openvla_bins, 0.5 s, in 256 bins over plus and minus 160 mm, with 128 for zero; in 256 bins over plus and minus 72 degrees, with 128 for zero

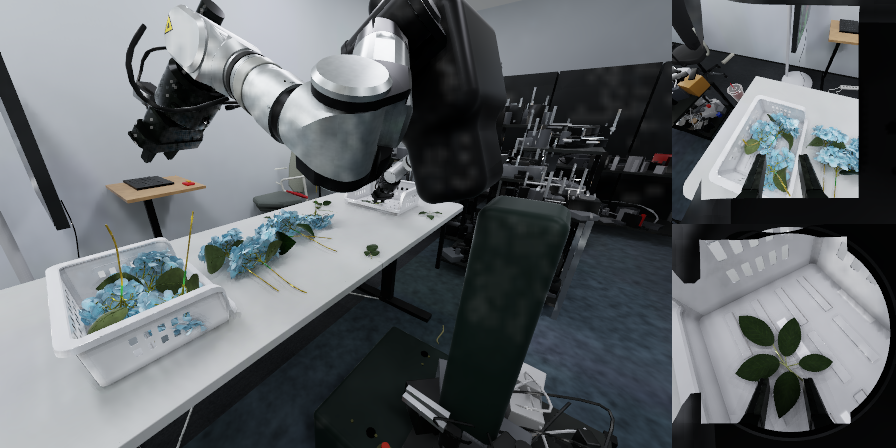R 240 -128 1462, -21 49 85, 95 -12 30, 37. L -348 -136 519, -70 48 53, 41 -33 85, 35. Camera 451, 0 -93 -37

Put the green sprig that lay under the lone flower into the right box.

129 119 121 128 128 128 110 128 128 128 128 128 128 102
